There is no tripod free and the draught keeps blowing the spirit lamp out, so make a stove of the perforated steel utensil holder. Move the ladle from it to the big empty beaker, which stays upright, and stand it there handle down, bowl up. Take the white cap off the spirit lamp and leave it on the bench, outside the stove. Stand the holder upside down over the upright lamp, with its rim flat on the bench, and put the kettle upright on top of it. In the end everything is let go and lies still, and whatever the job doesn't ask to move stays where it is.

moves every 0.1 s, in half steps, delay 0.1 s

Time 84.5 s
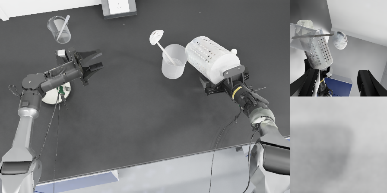C567 R567729366465550579591500541099 L466697363588504548493403522042

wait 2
R500502500498500500500
R500504500496500499500
R500506502492500499500
R498508500491500496500
R498510500491500496500
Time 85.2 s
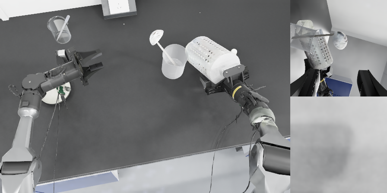C567 R567730367465552578591499541099 L466697363588504548493403522042

R500512498491500496500
R502512498491502496500
R504514501491502496500
R506514501489504496500
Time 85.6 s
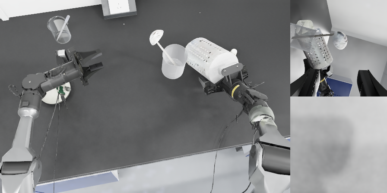C567 R566730367465555575591499542099 L466697363588504548493403522042

R508516499489504494500
R508518499489504494500
R509522498491504494500
R511522498493504495500
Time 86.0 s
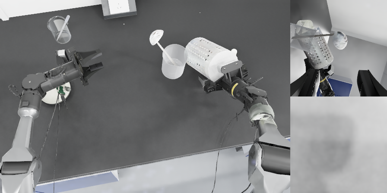C567 R566729367465558574590500543099 L466697363588504548493403522042

R511522498493504495500
R511522498493506495500
R511522498494506497500
R511522498494506497500
